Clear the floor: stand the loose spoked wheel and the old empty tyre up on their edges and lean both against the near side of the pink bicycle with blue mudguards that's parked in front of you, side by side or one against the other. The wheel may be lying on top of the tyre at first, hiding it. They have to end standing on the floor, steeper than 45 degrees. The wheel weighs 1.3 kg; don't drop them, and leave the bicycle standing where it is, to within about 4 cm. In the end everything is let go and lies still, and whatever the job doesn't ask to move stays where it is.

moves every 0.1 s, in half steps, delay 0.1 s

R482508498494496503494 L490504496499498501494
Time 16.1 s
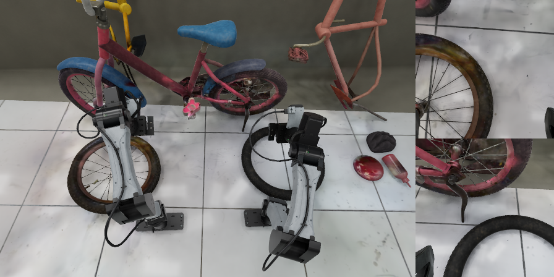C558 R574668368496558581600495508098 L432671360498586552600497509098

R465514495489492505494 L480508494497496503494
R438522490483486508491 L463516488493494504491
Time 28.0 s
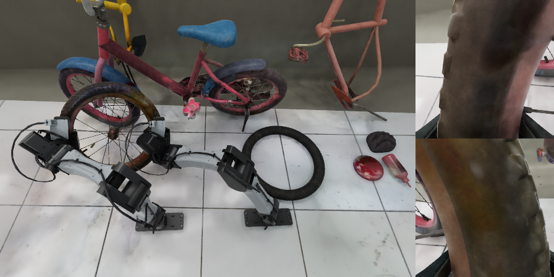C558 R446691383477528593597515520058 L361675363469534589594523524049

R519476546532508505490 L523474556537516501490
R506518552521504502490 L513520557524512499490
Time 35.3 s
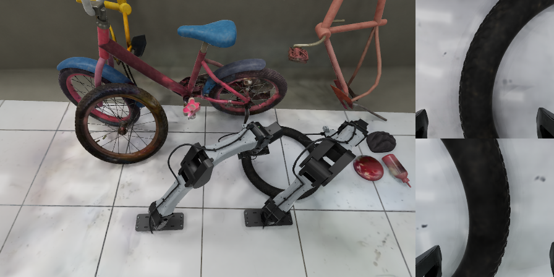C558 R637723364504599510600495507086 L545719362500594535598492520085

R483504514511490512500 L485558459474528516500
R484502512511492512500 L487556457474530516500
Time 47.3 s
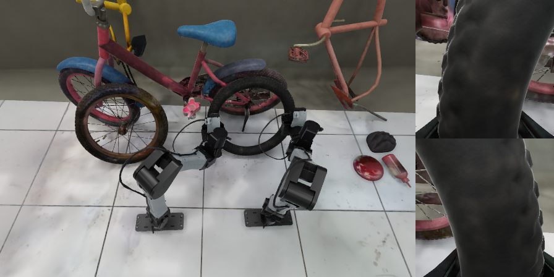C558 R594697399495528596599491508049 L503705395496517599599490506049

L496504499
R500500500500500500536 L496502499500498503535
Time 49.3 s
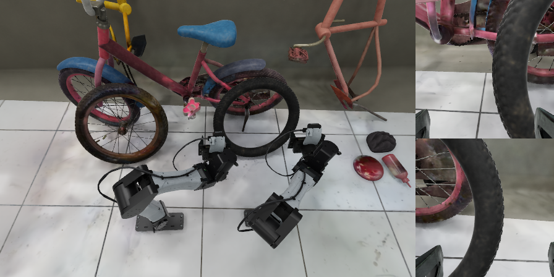C558 R599688372503526597599486501084 L501697368490513599599501510082

R473516498498486510500 L514516497495510474500
R482506498498490507500 L514512497495508480500
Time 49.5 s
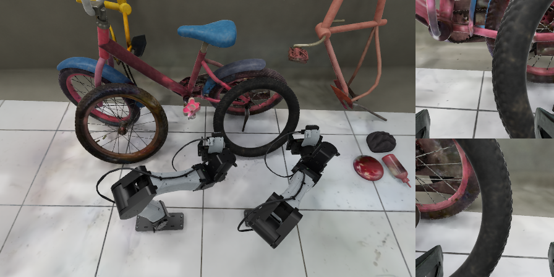C558 R597690372499527596599488505084 L502698367492514599600497508082

R489504500500494506500 L510508499497504486500
R494500500 L506502500500502489500
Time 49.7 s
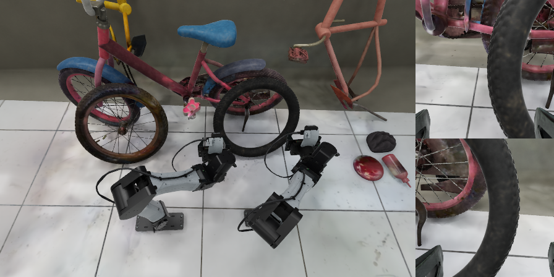C558 R596690372497527596599489507084 L503699367494516599600495507082

L503500500500500494500
hold
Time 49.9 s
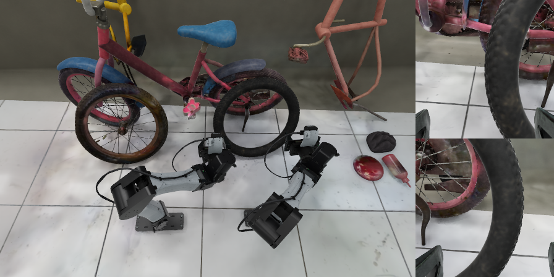C558 R595691372495527596599491508084 L503699367495516599599492506082

hold
hold
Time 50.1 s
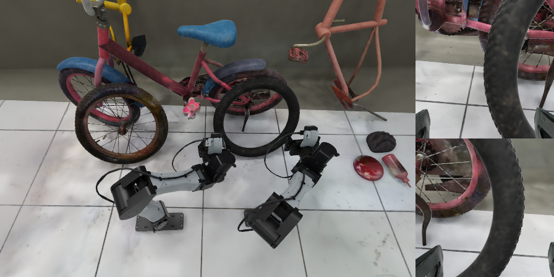C558 R596691372495527596599491508084 L503699367495516599599491506082

hold
hold
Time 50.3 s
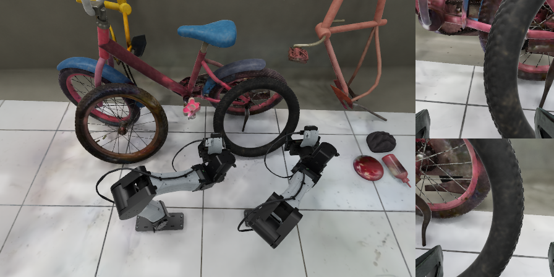C558 R596690372495527596599491508084 L503699367495516599599491506082

hold
hold
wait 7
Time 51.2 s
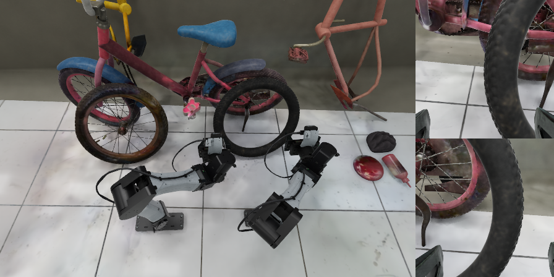C558 R596690372495527596599491507084 L503699367495516599599491506082

hold
hold
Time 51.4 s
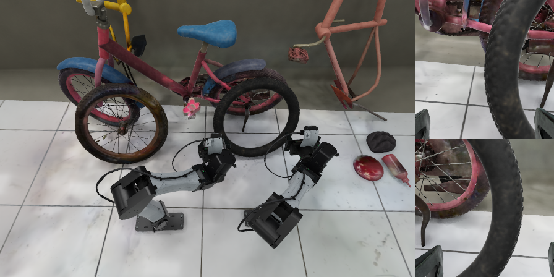C558 R596690372495527596599491507084 L503699367495516599599491507082

hold
hold
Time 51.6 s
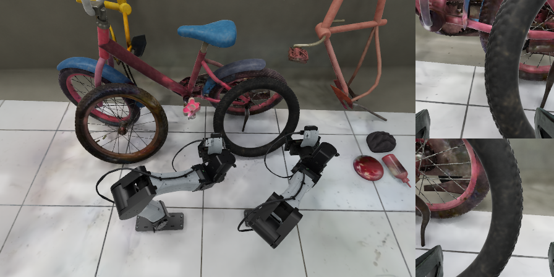C558 R596691372496527596599491507084 L503699367495516599599491507082

hold
hold
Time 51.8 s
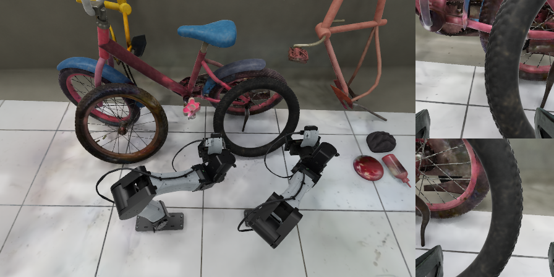C558 R596691372496527596599491507084 L503699367495516599599491507082

done
